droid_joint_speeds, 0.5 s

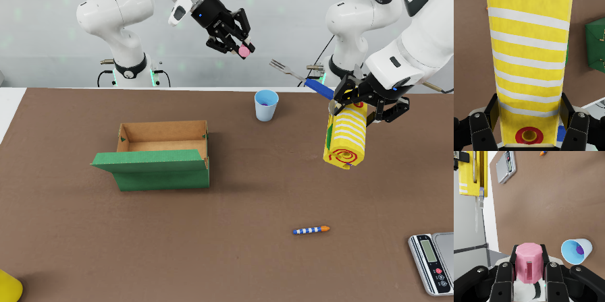R joints 29 -38 20 -148 59 152 21, 312 10 313, 30 71 -64, -11 -64 -76, 28. L joints 13 3 -28 -92 -15 92 4, 538 235 313, -12 -27 -95, -23 -93 29, 69. Camera 1064 -33 896, -59 -1 -81, -1 100 0

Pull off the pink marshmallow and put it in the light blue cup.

[-0.33, 0.29, 0.42, 0.35, -0.76, -0.48, 0.49, 1.00, 0.00, 0.00, 0.00, 0.00, 0.00, 0.00, 0.00, 0.67]
